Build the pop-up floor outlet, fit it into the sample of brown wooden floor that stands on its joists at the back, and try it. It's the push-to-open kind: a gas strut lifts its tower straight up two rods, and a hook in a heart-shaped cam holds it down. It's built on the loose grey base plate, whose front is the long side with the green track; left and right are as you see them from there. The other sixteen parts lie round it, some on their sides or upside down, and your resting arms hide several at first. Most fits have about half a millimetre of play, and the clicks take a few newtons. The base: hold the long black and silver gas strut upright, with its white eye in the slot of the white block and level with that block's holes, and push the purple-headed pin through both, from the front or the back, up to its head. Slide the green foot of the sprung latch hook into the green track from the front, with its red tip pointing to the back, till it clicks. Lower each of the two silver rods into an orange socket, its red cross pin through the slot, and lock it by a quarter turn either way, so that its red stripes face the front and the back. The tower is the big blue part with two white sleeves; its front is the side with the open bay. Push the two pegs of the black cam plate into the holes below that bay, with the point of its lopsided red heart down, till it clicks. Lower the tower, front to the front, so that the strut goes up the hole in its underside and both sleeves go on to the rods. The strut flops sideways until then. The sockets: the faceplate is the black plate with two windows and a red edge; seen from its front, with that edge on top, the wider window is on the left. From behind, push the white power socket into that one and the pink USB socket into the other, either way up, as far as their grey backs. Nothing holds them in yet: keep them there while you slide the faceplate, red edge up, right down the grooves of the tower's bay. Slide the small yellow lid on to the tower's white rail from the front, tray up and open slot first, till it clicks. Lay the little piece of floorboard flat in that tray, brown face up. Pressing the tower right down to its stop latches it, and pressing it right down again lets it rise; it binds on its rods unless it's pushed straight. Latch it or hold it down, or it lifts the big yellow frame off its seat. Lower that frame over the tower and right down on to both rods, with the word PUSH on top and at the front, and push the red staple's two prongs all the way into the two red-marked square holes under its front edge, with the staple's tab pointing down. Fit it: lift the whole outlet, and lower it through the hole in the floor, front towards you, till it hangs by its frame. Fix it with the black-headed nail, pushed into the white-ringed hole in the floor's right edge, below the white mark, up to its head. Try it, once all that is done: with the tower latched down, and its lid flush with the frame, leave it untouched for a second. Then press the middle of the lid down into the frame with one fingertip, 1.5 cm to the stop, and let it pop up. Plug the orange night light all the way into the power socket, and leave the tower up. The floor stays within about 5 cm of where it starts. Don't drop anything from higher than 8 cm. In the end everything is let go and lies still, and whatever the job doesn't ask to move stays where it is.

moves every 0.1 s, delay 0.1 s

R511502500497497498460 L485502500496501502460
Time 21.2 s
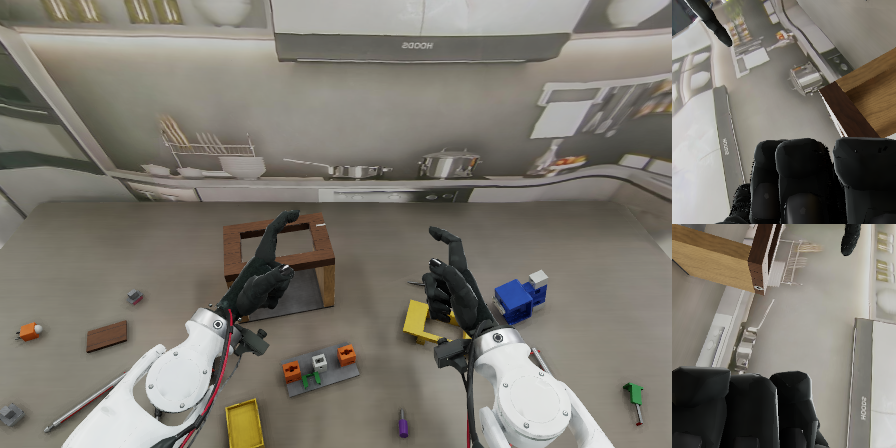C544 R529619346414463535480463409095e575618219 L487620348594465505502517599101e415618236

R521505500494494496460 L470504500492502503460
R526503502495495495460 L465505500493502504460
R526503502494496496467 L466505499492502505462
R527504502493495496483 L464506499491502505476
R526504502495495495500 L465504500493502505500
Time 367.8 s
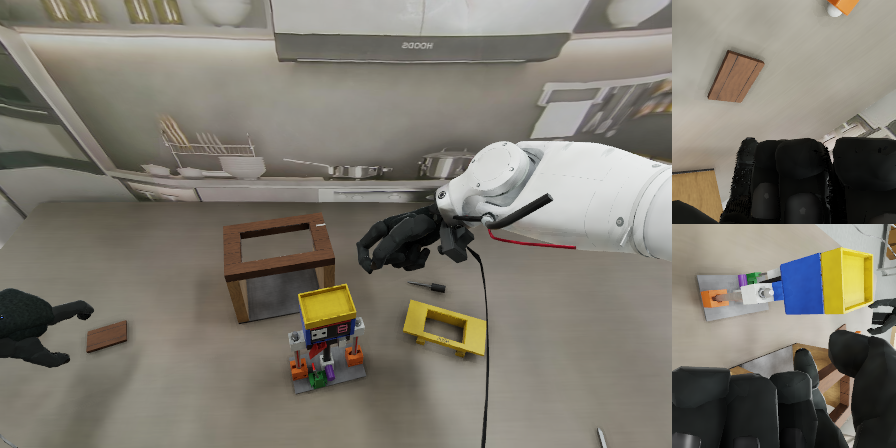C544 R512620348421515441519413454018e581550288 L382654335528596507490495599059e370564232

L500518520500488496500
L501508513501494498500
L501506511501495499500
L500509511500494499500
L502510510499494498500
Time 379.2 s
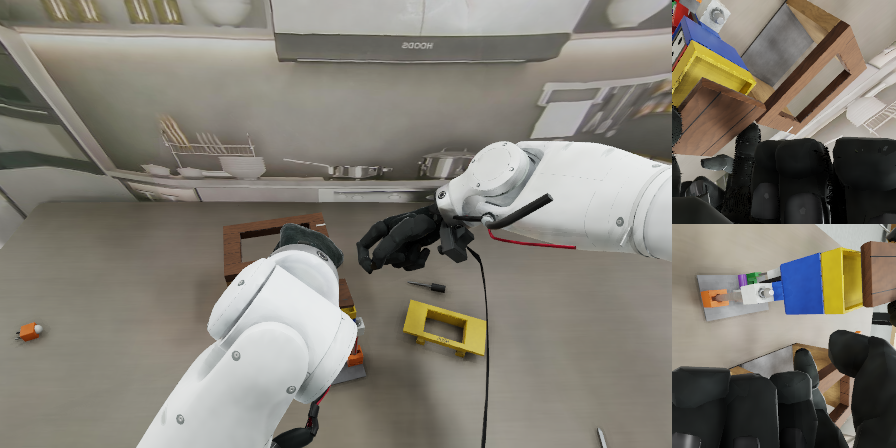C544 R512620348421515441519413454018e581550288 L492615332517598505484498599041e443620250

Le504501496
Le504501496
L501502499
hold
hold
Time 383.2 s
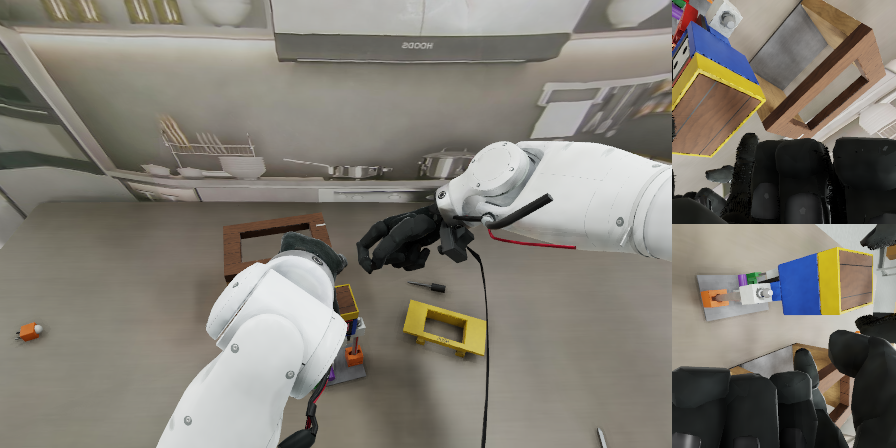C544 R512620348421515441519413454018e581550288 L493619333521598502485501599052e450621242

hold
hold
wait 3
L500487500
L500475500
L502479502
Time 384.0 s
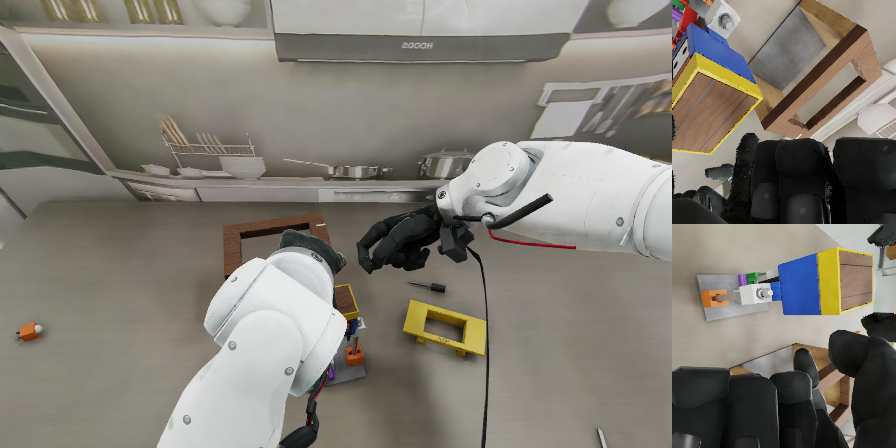C544 R512620348421515441519413454018e581550288 L492615332521598501485502599052e452621243

L502491502
hold
hold
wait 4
R509509500506501496540 L501501498499501495477
R518517500512502491540 L503501496498503491477
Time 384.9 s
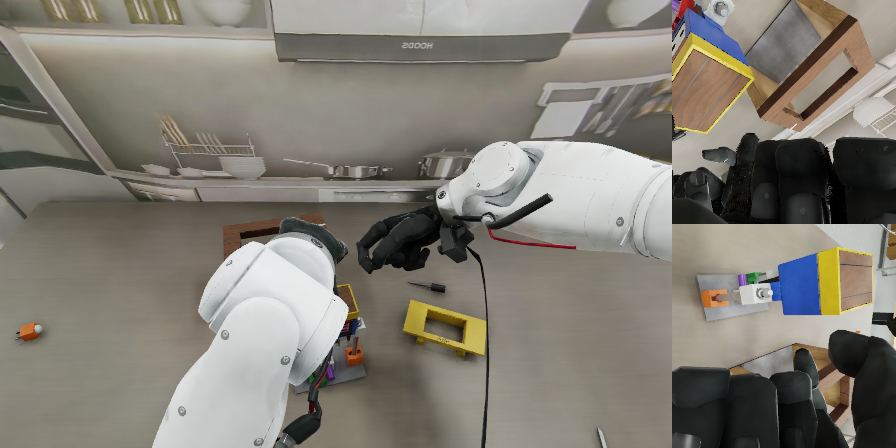C544 R513622349421519442516415450040e583549287 L493613333524597501486502599039e453620244

R523520498513501489540 L501502494497502489493
R521520497512501489533 L501502494497502489500
R521520497512502489518 L501502494497502489500
R522520497513502489505 L501502494497503489500
R522520497513501490500 L501503494497503489500
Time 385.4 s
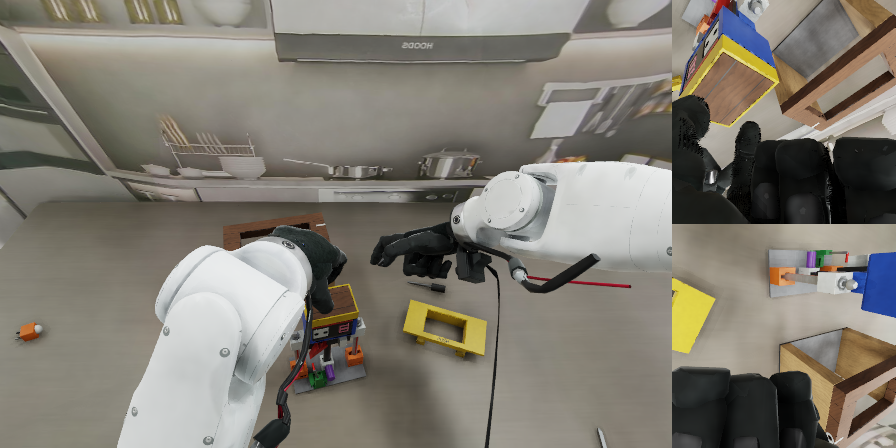C544 R525632349426549454498429429087e590544282 L495614330543590494493510599029e453621239

R522521497513501490500 L500503495497502489500
R522521497512502489500 L501503494497502489500
R521521496512502489500e512505491 L501503494497502490500
R521521496513502489500e512508491 L500508495497502492500
R520522496512502491500 L500512497498501493500
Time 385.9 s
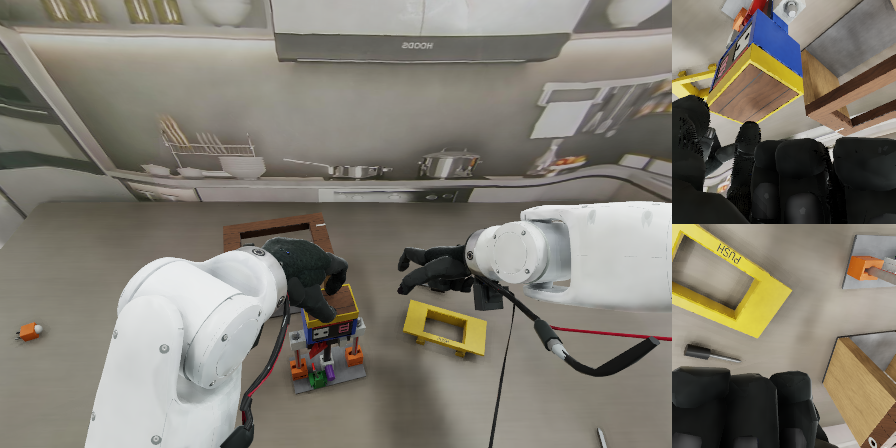C544 R537643350437573472482452414088e595544278 L496615327559580487501515599029e453622235

R520522495512501490500 L499510498499500497500e489502494
R522523496512502489500 L498506498e489502500
R521524495512502489500 L499502499
R522524495512502489500
R513516495506501494500
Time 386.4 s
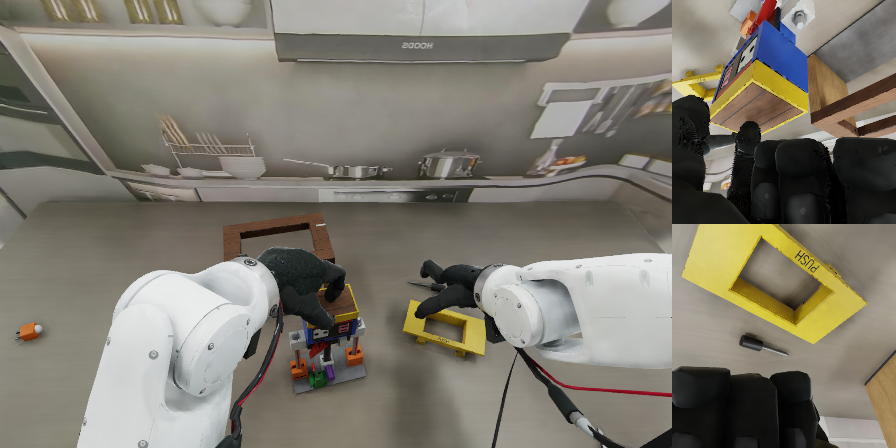C544 R548653350453588494472479406088e597549277 L496618326561578486501516599029e451623233

R511515495505500495500
R513513499509501494500
R514517496507502493500
R508511497503501496500
R506508498503500497500
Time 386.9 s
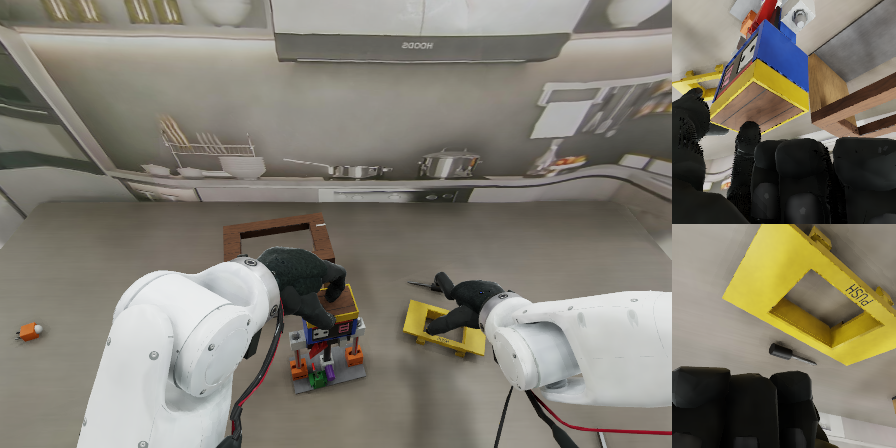C544 R554659349461592505469492405088e597554277 L496617326561578486501516599029e451623233

R507507500504500496500
R507509498503500496500
R505507499503500497500e502510498
R505507499503500498500e502510497
R505506499503501498500
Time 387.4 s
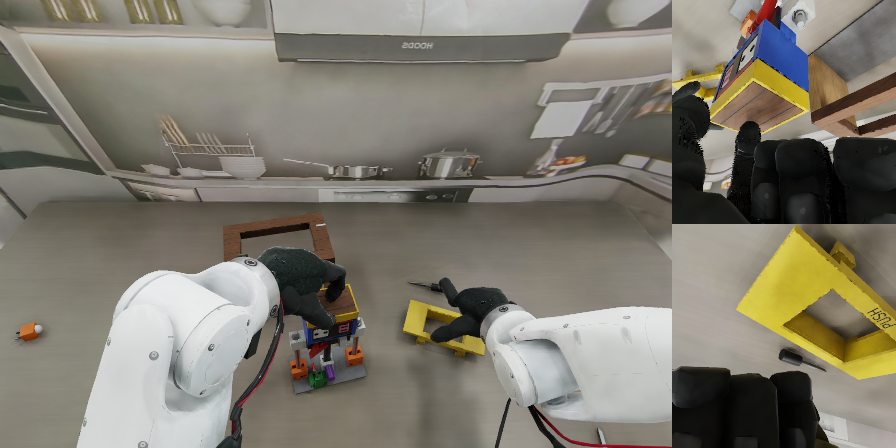C544 R557662349466593511469500405088e597557276 L496617326561578486501516599029e451623233

R506505500503501497500
R503504500503500498500
R500502500
hold
hold
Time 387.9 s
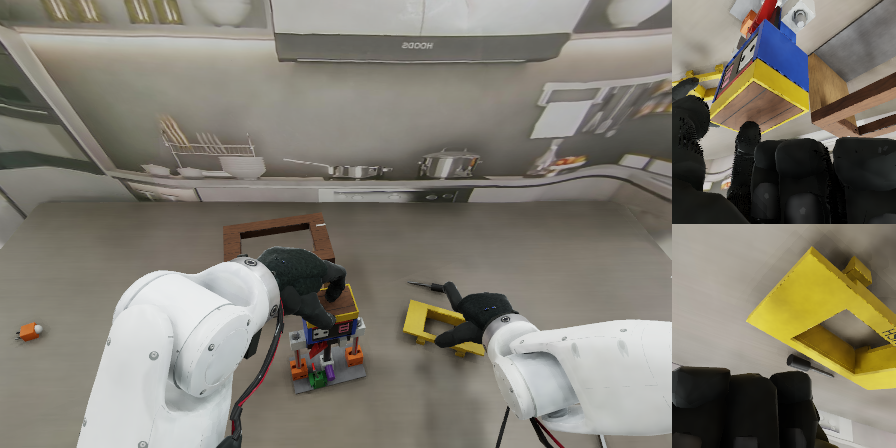C544 R559663348469594515469504405088e597560276 L496617326561578486501516599029e451623233

hold
hold
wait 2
L499503501
L498506502
L498515501
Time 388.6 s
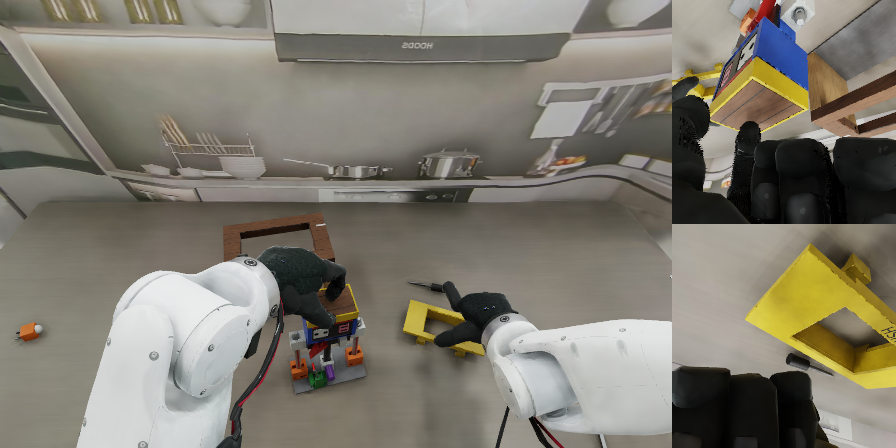C544 R558663349469594515469505405088e597560276 L496618327561578487501515599029e450623232

L498521500
L498526499
L497530498
L496531497
L496530497
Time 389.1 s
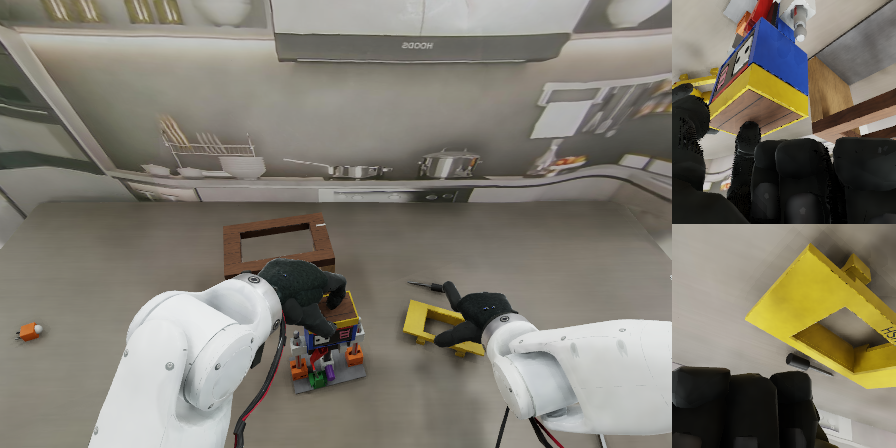C544 R558663349469594515469505405088e597560276 L496626328562578488502514599029e448623228

L497522497
L497519497
L497518498
L497519498
L497518498
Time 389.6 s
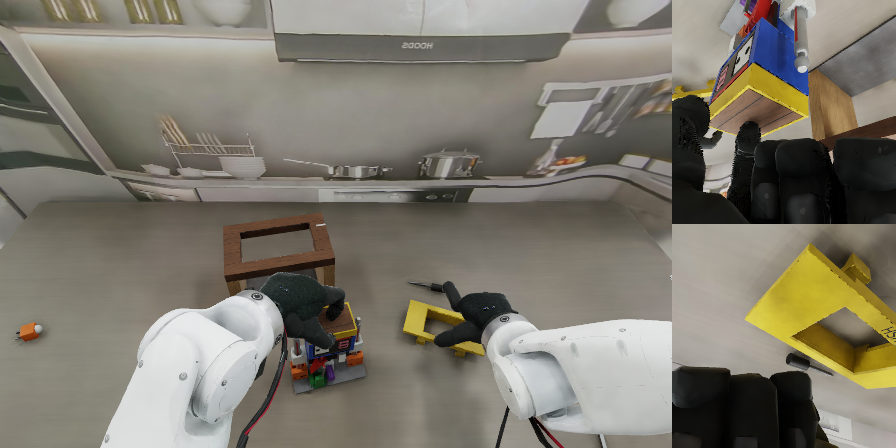C544 R558663349469594515469505405088e597560276 L496633328562578488502514599029e446623225

L497513498
L497512498
L497513498
L497514498
L497514498
